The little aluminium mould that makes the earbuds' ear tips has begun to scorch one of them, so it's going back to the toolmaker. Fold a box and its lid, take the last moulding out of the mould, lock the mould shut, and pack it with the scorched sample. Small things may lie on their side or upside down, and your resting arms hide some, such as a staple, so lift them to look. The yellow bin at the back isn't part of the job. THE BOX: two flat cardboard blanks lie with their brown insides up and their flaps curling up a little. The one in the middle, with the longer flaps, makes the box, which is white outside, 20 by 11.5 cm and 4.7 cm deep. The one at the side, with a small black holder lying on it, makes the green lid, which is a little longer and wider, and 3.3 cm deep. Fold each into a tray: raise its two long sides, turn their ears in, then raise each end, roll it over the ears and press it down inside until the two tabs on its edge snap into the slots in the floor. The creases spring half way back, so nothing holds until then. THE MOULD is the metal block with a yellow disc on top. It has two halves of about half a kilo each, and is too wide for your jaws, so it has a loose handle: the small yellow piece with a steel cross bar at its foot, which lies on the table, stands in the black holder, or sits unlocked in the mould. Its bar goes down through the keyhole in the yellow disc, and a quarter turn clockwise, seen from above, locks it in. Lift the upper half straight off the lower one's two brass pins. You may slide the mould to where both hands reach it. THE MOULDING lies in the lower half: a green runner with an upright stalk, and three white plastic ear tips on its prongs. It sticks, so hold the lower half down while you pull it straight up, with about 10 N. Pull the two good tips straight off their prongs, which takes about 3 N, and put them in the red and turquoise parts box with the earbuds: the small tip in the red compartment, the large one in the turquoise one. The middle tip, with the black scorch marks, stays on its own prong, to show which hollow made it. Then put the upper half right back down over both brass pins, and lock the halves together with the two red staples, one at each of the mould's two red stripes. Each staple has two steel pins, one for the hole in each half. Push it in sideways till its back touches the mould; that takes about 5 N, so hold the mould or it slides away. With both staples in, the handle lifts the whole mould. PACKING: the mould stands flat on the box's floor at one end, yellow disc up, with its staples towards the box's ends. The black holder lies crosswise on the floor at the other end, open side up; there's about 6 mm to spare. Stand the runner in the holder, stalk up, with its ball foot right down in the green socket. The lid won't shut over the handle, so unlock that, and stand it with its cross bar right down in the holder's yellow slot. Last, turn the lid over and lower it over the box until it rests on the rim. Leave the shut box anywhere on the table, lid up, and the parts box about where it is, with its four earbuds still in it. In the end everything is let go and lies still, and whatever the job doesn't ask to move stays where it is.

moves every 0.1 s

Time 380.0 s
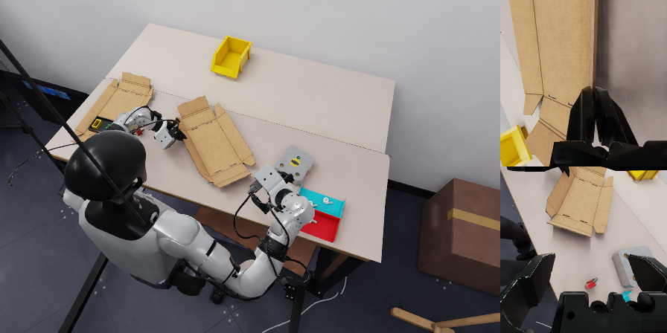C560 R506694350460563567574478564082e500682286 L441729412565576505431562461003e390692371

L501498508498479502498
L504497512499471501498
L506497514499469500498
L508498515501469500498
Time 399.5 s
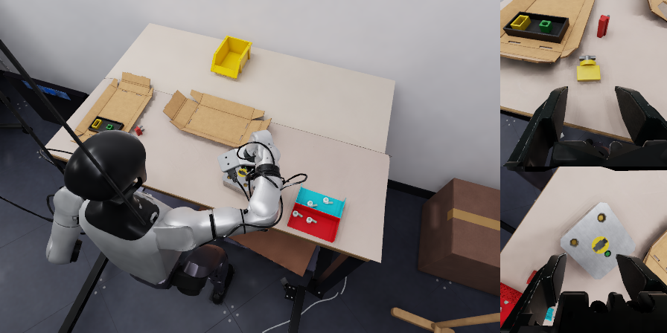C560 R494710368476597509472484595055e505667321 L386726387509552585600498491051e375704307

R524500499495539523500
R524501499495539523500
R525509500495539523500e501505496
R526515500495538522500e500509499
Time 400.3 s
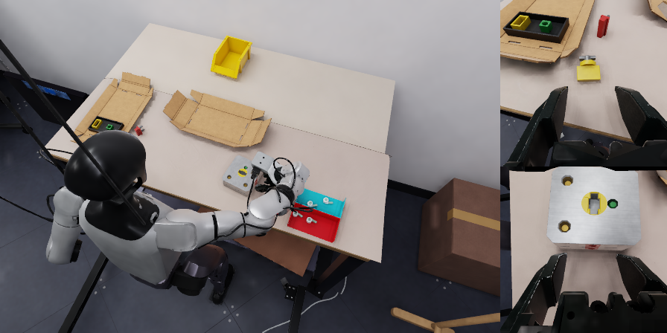C560 R504726368449582526545500589055e504677321 L386726387509552585600498491051e375704307

R495520505501503500500
R491513505
R485505507499499498500
R477503511499496499500
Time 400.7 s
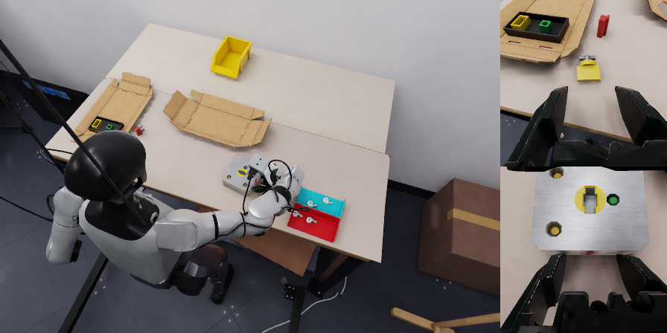C560 R502730370451583527548500588055e503679323 L386726387509552585600498491051e375704307

R471501515500493500500
R465499519501490502500
R464499519501489502500
R465498518501490501500
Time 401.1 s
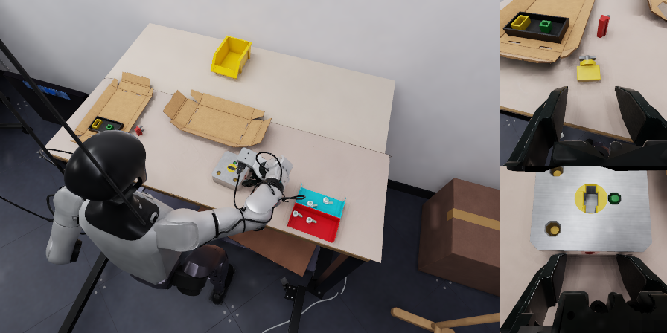C560 R493731375449583522541501591056e502680326 L386726387509552585600498491051e375704307

R466498516501491501500
R464498516502490501500
R463498516502490501500
R463498515502489501500
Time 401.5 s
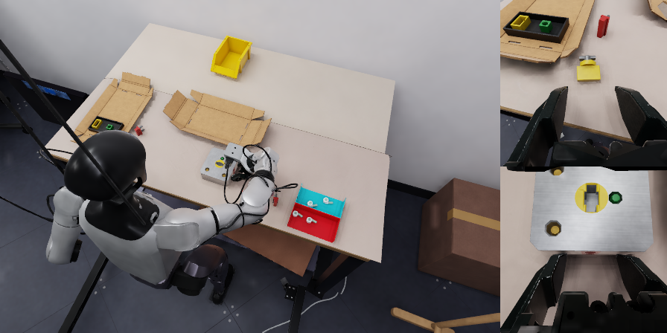C560 R483731380447583518533501594056e499680330 L386726387509552585600498491051e375704307

R463497514501490501500
R463497513501490501500
R463497512501490501500
R463497511502490501500
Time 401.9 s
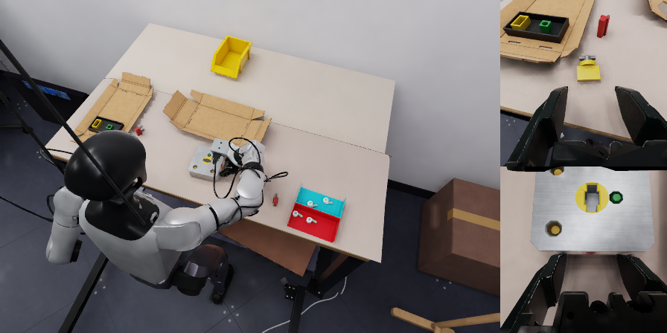C560 R472731384446583512524501597056e496681335 L386726387509552585600498491051e375704307

R473497507502492501500
R485497504502495501500
R492497502501497501500
R492497502501497501500
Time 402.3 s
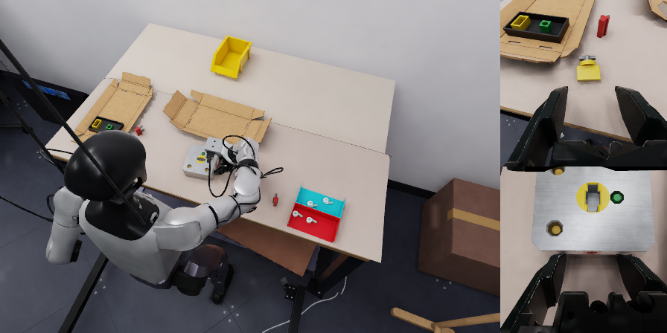C560 R469731385446583511521501598056e494681337 L386726387509552585600498491051e375704307

R492497502501497501500
R493497502502498501500
R494497502
R495497501
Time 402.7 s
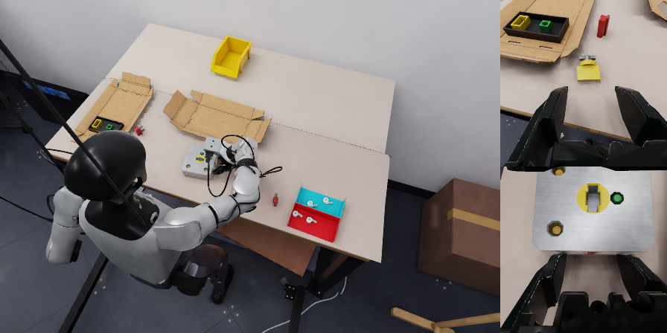C560 R468731385446583511520500598056e494681338 L386726387509552585600498491051e375704307

R496498500
R497498500
R498498501
hold
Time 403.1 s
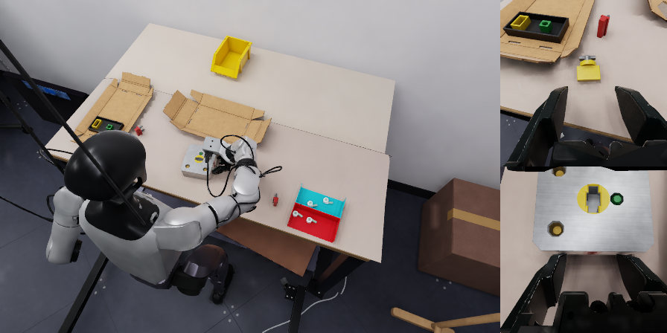C560 R467731386445583511519499598056e494681338 L386726387509552585600498491051e376704307

hold
L500507507500499499500
L501513513500498500500
L501514513
L500512512500498501500
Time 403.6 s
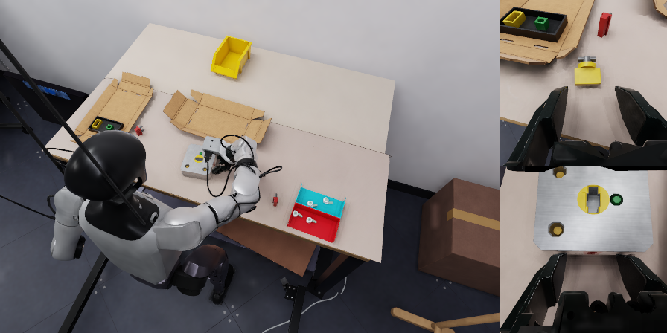C560 R467730386445583511519499598056e494681338 L387730391508552585600497492051e376707310

L499510511
L499510510
L499507508500499501500
L500505507
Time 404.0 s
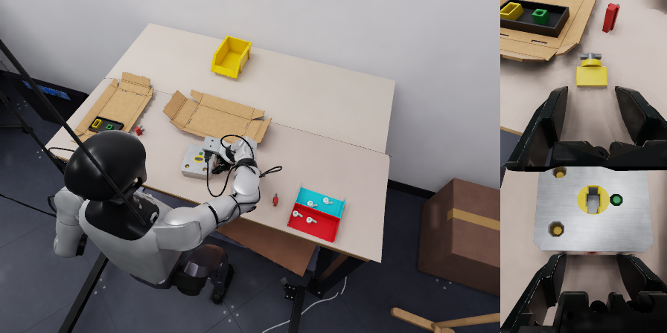C560 R467730386445583511519499598056e494681338 L387733393507553585600497494051e377708312

L501504508
L500504508
L500504509
L500503507
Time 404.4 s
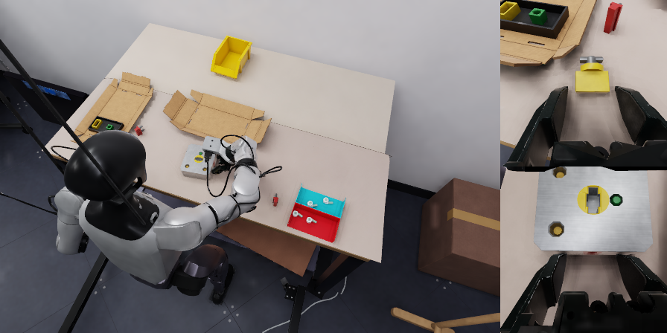C560 R467730386445583511519499598056e494681338 L387734395507552585600497494051e377709315

L500502504500500500484
L500501501500500500484
L500501500500500500491
Le496498501
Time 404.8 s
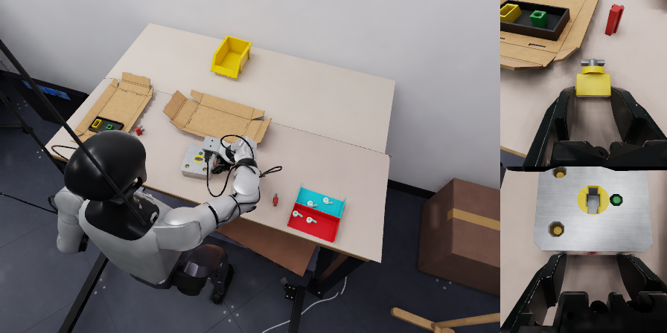C560 R467730386445583511519499598056e494681338 L387734397506552585600498494036e377709316

Le496498502
hold
L501500501500500499483
L500500500500500500483
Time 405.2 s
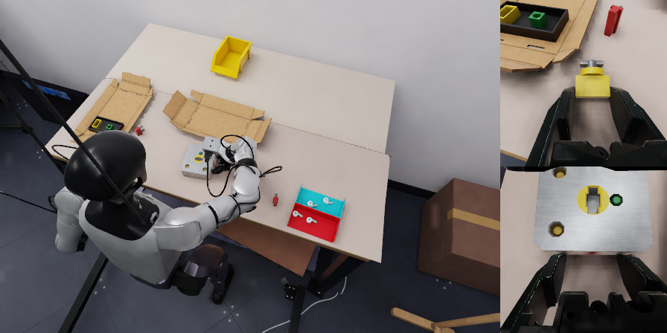C560 R467730386445583511519499598056e494681338 L387734397506551586600498494034e376709316

L500500500500500500486
L500500500500500500486
L500500501500500500486
hold
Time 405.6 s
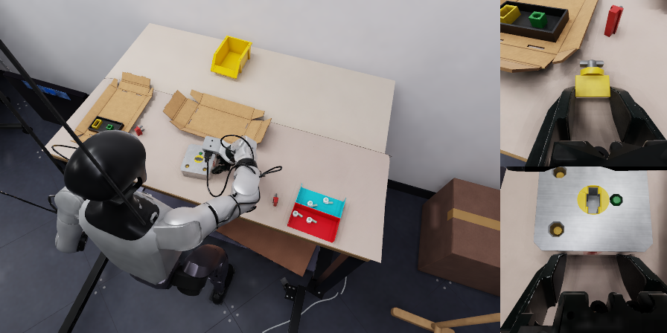C560 R467730386445583511519499598056e494681337 L387734397506551586600498494034e376709316

hold
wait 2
R512491495 L502487499499502501490
R523482491 L504473499499504501490
R531466486500503500500 L514466498498518503490
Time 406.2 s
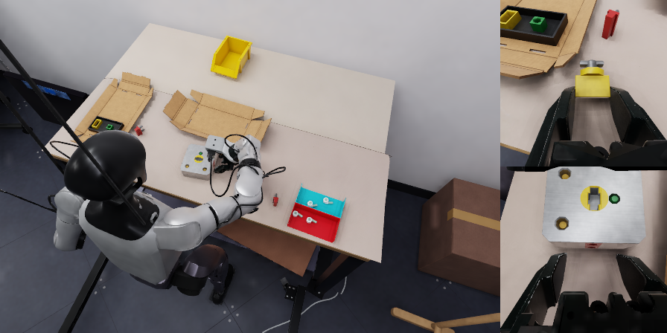C560 R471726384444582512519499598056e497678335 L387730396509554584599499490034e373707318

R534457484499507499500 L524467497497531505490
R537458477498520500500 L530476495494540507490
R538465471498530500500 L533481494494541505490
R541470466498538501500 L531486494494541505490
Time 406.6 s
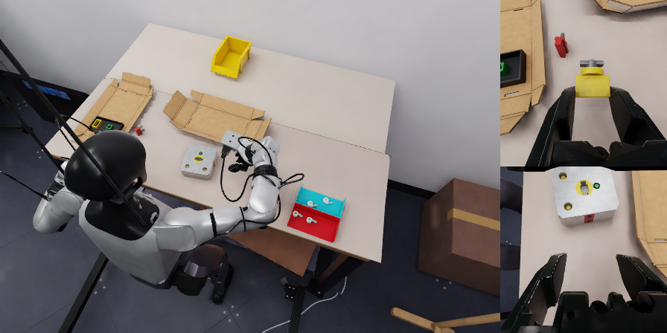C560 R485711377449582526543498590056e505668322 L397722395540561568584506446034e362699329

R539472466498539501500 L528489495494540505490
R524482478499526501500 L529489496494541505490
R510493490499512501500 L528490497494541505490
R502502498499504500500 L527491497495540506490
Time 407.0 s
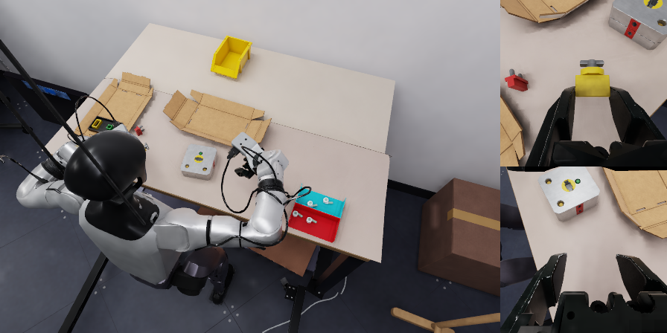C560 R491705371456581538564499577056e507662309 L408718392563569535545503411034e357686342

R507504497498504499500 L526492496494540506490
R507504496498503499500 L526493495494541507490
R508504496498503499500 L524495495494541507490
R507502497499502498500 L520499495503535514490
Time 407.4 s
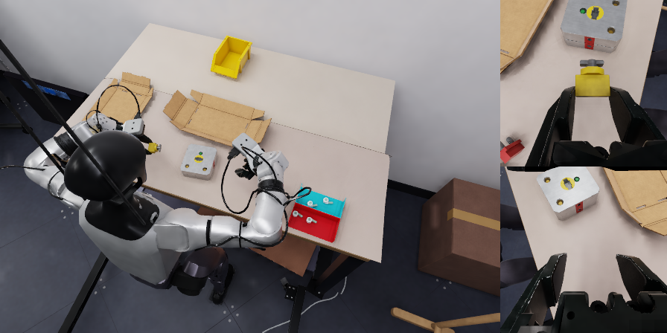C560 R492705370456582538565500576056e507662309 L419714391567575498496501400034e361679357

R505501498 L516502497514530519490
R504501499 L516501497523527522490
R502501499 L518498500527526521490
L518497501529526521490
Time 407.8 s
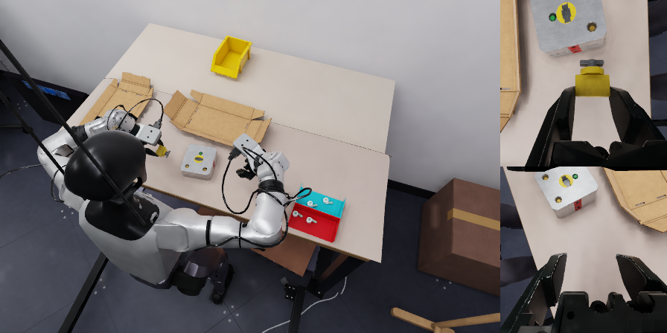C560 R493706370458582538566499575056e507662309 L426714389545589497460518410034e369676366

L518496502529526521490
L518495503530526521490
L518495504530525520490
L518495505530525520490
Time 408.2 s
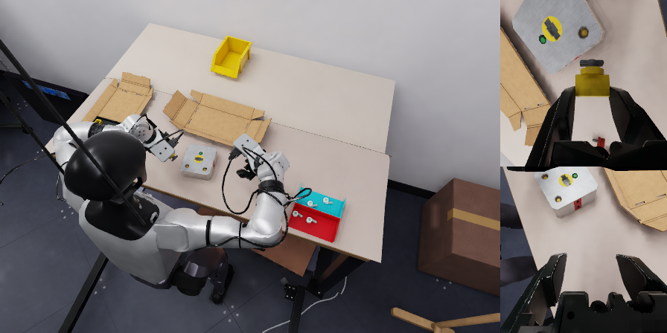C560 R493706370458582538566499575056e507662309 L432714388526596513430529434034e378673373

L518494506530525519490
L517494506531526519490e536476513
L516494506531526519490e537474509
L520497505530526520490
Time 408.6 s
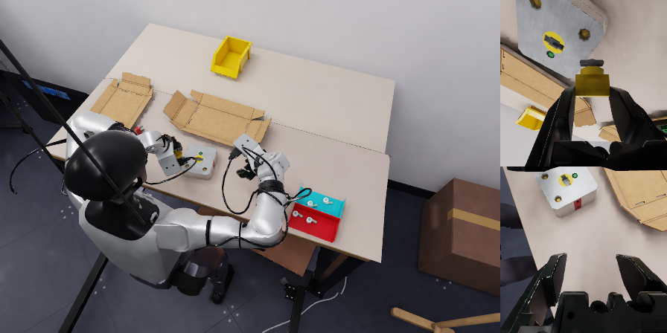C560 R493706370458582538566499575056e507662309 L439713388511590542406523476034e392666378

L525501503529526519490
L526500506530526518490
L524499508531526518490e550485493
L516497508522516511490e534486493
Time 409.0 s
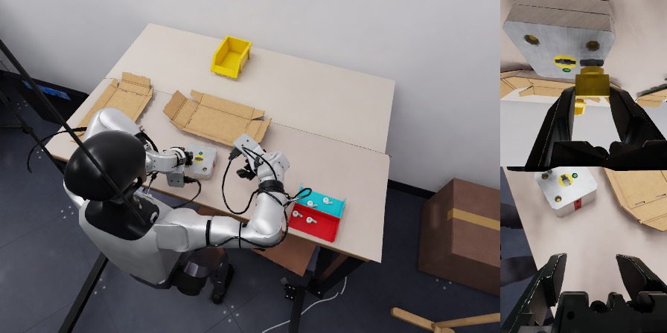C560 R493706370458582538566499575056e507662309 L446715387509578562401504509034e407664379

L508495508512507504490
L502495508505500498490
L506492505504501497490
L507491504504501497490
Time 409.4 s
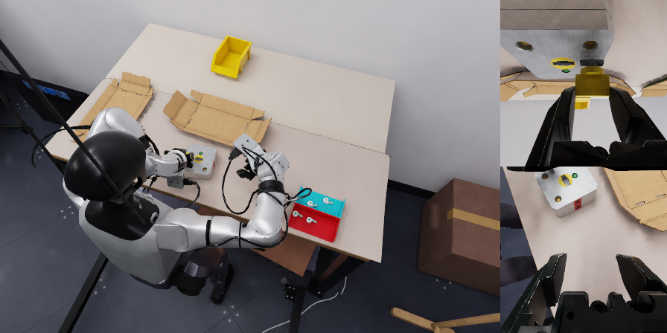C560 R493706370458582538566499575056e507662309 L447716388508573568401497515034e411662378

L507492503503500497490
L507493502502501497490
L505495502
L503497501
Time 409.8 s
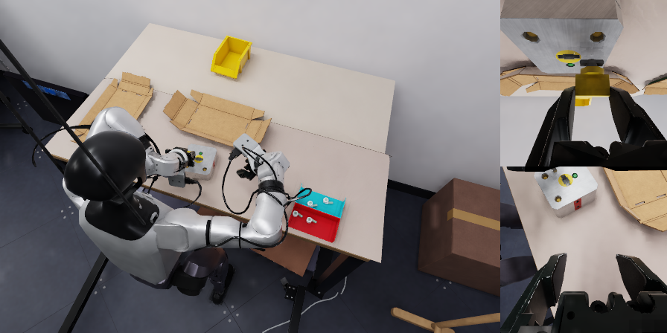C560 R493706370458582538566499575056e507662309 L448714389511571569401499516034e411661378

hold
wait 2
L506501502
L510502503501500500490
L512503503
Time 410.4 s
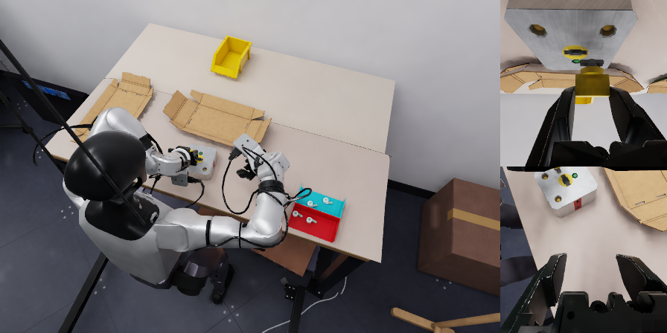C560 R493706370458582538566499575056e507662309 L451714390512570570401500517034e413661377

L509504502501499500490e515495494
L507505502e515493494
L504507502
L501509503
